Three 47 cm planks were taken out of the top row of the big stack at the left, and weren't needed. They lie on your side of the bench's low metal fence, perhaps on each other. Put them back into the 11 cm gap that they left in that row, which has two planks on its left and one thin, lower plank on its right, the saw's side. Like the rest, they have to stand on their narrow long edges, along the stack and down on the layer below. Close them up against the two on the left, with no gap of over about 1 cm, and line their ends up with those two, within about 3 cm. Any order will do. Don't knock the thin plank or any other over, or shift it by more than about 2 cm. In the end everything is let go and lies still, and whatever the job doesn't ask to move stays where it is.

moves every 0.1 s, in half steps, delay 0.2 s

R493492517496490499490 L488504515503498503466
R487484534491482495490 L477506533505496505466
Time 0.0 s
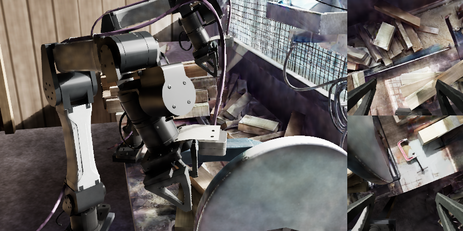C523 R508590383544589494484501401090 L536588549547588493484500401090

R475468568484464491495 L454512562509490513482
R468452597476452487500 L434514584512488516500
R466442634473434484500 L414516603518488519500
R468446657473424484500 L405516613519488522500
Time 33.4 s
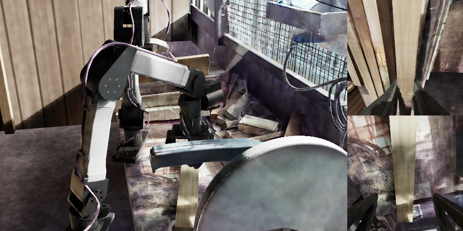C523 R512636490501600509600500493082 L473604631508598520506519402020

hold
hold
hold
hold
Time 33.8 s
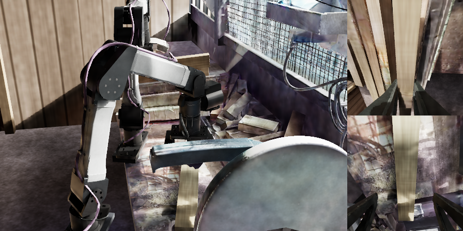C523 R511637490499600508600501493082 L473604632509597521506520402020

R508512510511500497500 L495504517
R514522518522498494500 L493506535500502500490
R517542523539498492500 L491520547
R517554523551496489500 L489532549502502499490
R517558521549498486500 L494544536
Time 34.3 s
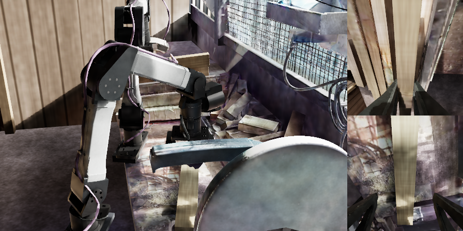C523 R512637491500599511600501494082 L474604634509597521506520402020

R522554525544498483500 L499550527506502500490
R521550522531498484500 L504556516
R514552516518500488500 L504558509
R509552511510500492500 L503548511502504501490
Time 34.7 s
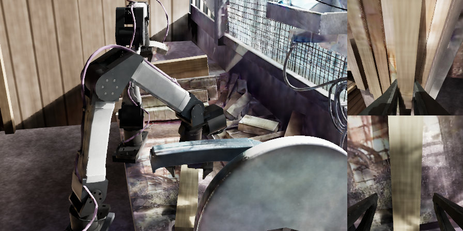C523 R511652490499596529600503493082 L472611642509597522508521403020

R502556507505500495500 L503544513
R494540500502500499500 L504540507499502502490
R490522499502500501500 L503538505
R494508500 L503534503498502501490
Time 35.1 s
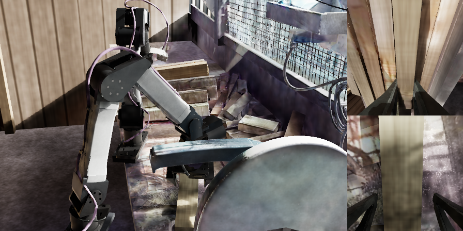C523 R512659491501594533600501493082 L473617642510597521508521402020

R492508500 L502530501
R492508500 L502524499
R492508500 L502520499
R492508500 L501516498
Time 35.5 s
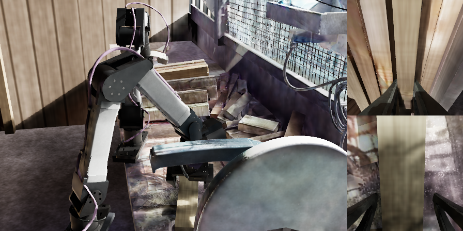C523 R512660491502594533600501493082 L473620643510597520507520402020

R490508499 L501514498
R492506498 L501514498
R494504498 L501514498
L501512498
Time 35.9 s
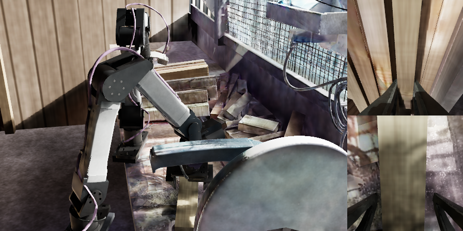C523 R512661491501594533600501493082 L473621643510597520507520402020

L501506498
L500504500
hold
hold
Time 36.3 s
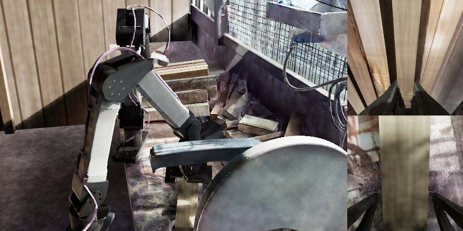C523 R511661491501594534600501493082 L473622643509597520507520402020

R500498500500500500460 L499502498500502500514
R500498500500500500460 L500502494500502500508
R500498500500500500460 L499496489498502499507
R500498500500500500460 L496486484
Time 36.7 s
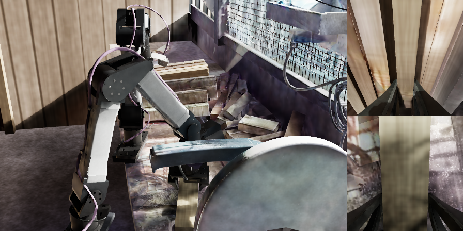C523 R511662491501594534600501493060 L473622643509597520507520402025

R500498500500500500460 L494468476496502501500
R500498500500500500460 L494452469494502500500
R496480499 L504424445493508502500
R492464498498500501490 L517404424491514504500
